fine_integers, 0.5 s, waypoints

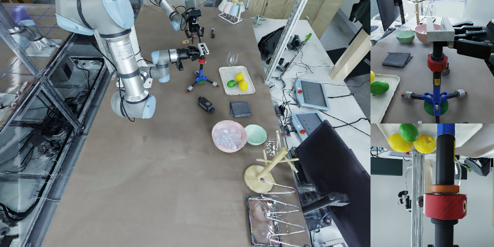R 489 -59 272, 96 28 -2, -28 96 -1, 27. L 447 111 236, 20 -80 -57, -97 -24 0, 50. Camera 439 -1150 1009, -3 58 -82, 100 6 0
48948,-5863,27168,-2391,15786,2146,2696,44710,11089,23616,18673,-14541,9739,5018

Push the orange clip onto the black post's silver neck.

48963,-5944,26947,-2433,15796,2118,5001,44707,11063,23636,18662,-14541,9745,5032
